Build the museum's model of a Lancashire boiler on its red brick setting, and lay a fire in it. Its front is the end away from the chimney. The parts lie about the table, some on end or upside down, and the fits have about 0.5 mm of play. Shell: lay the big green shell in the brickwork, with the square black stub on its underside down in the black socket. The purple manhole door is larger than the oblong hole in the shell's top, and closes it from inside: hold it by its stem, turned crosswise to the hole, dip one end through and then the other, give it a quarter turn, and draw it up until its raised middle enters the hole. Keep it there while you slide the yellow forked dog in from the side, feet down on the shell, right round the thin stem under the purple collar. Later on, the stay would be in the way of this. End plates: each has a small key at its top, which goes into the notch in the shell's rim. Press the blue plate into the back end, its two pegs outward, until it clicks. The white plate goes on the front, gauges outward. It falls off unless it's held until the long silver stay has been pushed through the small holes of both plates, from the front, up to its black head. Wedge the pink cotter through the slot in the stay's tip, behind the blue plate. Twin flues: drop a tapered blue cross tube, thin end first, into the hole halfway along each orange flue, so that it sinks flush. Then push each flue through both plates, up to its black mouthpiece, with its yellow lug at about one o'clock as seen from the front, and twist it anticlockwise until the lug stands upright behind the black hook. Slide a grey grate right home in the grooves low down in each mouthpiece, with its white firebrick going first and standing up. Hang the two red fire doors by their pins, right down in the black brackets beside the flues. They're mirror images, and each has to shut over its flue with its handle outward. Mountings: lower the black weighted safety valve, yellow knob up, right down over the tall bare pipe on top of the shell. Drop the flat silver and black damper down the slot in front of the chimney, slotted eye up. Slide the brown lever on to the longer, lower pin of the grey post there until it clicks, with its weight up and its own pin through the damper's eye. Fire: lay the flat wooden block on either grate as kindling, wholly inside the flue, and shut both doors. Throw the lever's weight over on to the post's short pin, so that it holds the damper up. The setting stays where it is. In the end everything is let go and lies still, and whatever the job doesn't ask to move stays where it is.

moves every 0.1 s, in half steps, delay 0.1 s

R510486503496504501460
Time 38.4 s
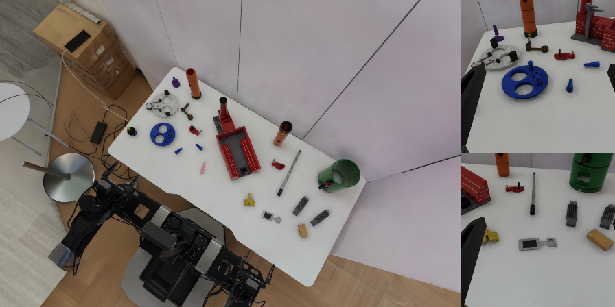C575 R531774217547507588588496453098 L394774302555503584583510445098

R518474504490508500460
R533450515484514499460
R547436523482516499475
R562434536478520501487
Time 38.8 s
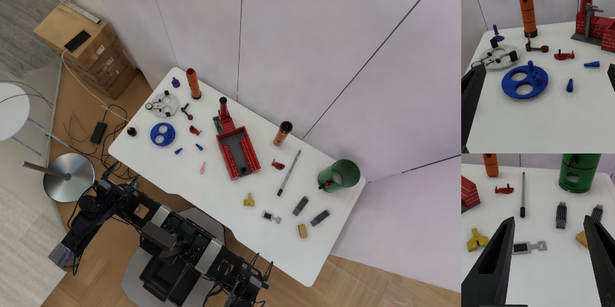C575 R536767218554512583584493446049 L394774302555503584583510445098

R558440552477516499500
R559456553477516499500
R550468558479510498500
R547476547482512499500
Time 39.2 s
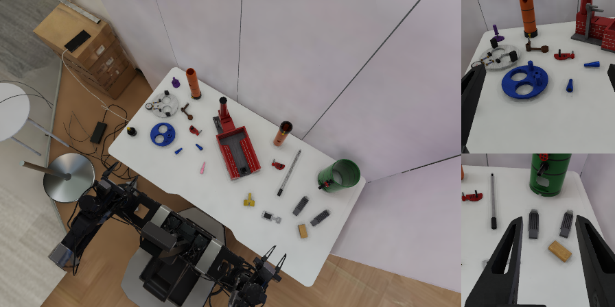C575 R547756227565521573576485437041 L394774302555503584583510445098

R545482551483510497500
R547488557483510497500
R547492557482510499500
R545500561482510499500
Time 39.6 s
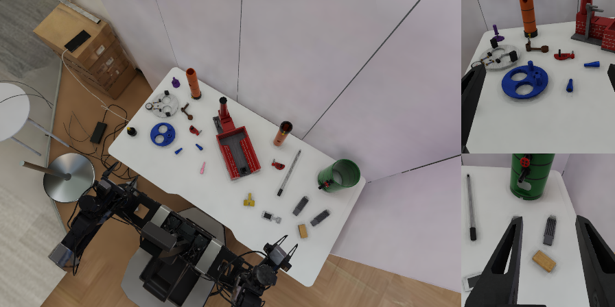C575 R557752236571527565570477432041 L394774302555503584583510445098

R546502563483510497500
R546508566482510499500
R545516564480510497500
R541520566482508496500
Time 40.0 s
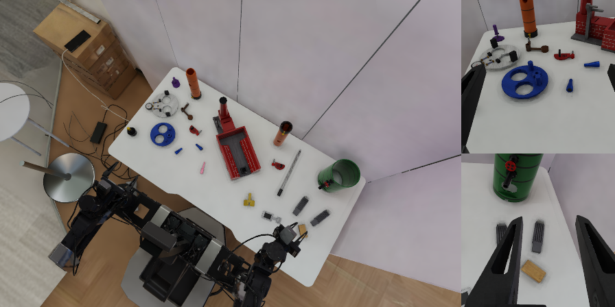C575 R566751247577532555563469429041 L394774302555503584583510445098

R541526566482508496500
R525518544489504498500
R522524543489504498500
R528528549486506495500
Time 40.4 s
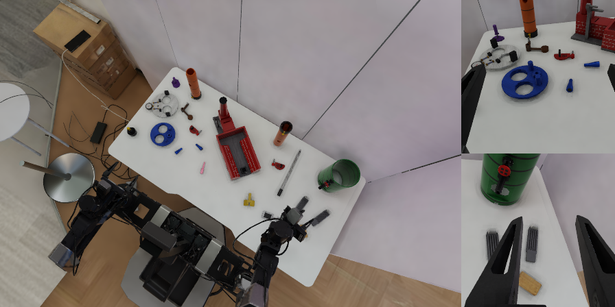C575 R573755257581535547558462428041 L394774302555503584583510445098

R536540563482508496500
R524534542486504501500
R520534540487504499500
R523536545486506495500
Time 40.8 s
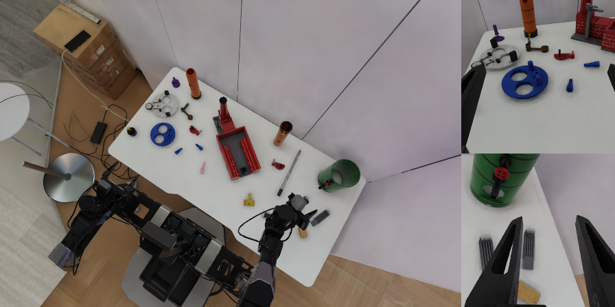C575 R579760265584537540554455429041 L394774302555503584583510445098

R530552557484506495500
R518546541486504498500
R517544537489504498500
R520546540488506497500
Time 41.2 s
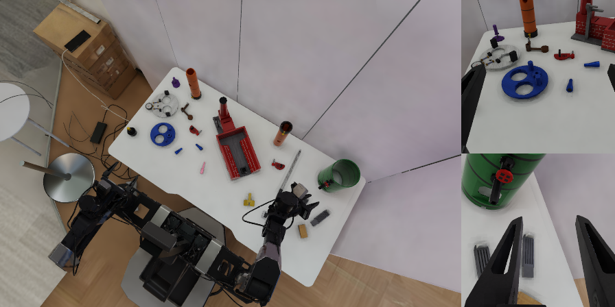C575 R584767273587538533549448430041 L394774302555503584583510445098

R524560549485506496500
R515554537484502499500
R514552532486504498500
R518554531486506495500
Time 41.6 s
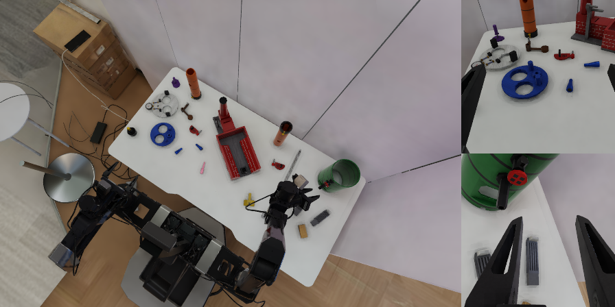C575 R588776280589538526545442432041 L394774302555503584583510445098

R520568540485504496500
R514560529486502498500
R512554523488502497500
R513546521490504497500
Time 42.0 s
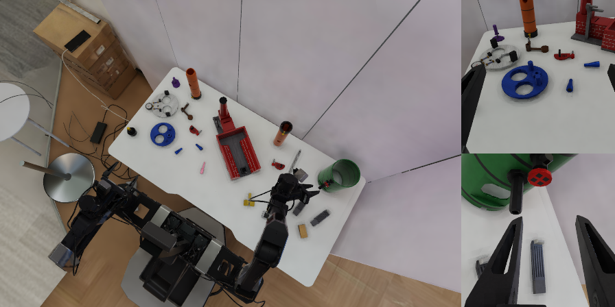C575 R591787285591537519540436435041 L394774302555503584583510445098

R513546521490504497500
R509546516492502499500
R507538512492500499500
R504526509494500499500
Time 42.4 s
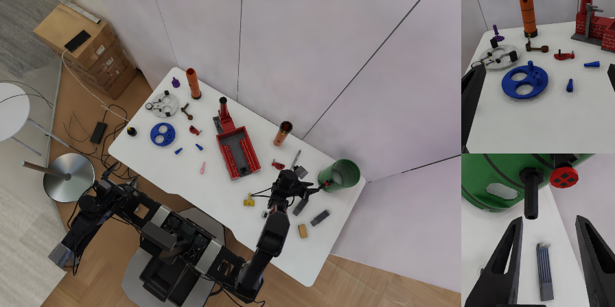C575 R594794288592536515537432437041 L394774302555503584583510445098

R506518508496500498500
R506516505
R508518504496502501500
R508518504
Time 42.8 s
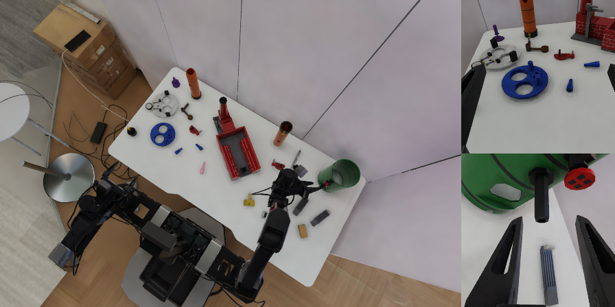C575 R595797290592535514536431437041 L394774302555503584583510445098

R508516504
R508510501
R507506500
R506502501
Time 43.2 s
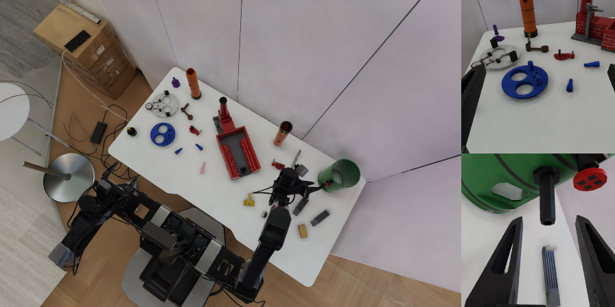C575 R596799290593536513536430438041 L394774302555503584583510445098

hold
R500504503
R498506501
R498504501
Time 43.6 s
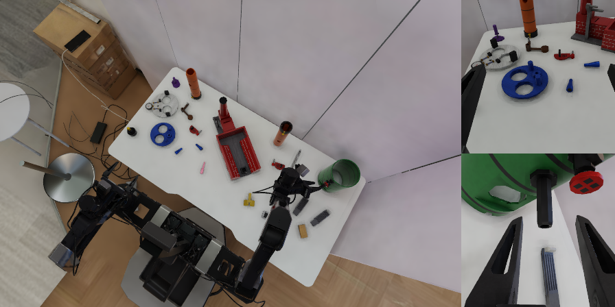C575 R597798290593535513535431437041 L394774302555503584583510445098

R500504500
hold
hold
hold
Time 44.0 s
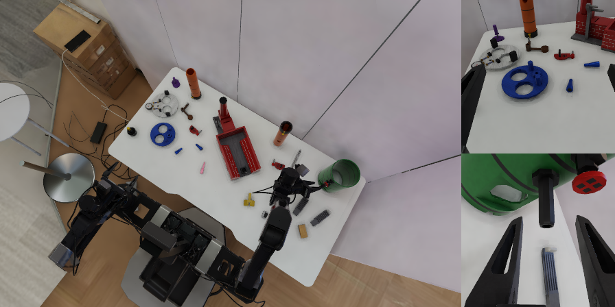C575 R597799290593536513536430438041 L394774302555503584583510445098

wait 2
R513508501499498498487
R525516504496498498487
R537520503499500498492
R541520505
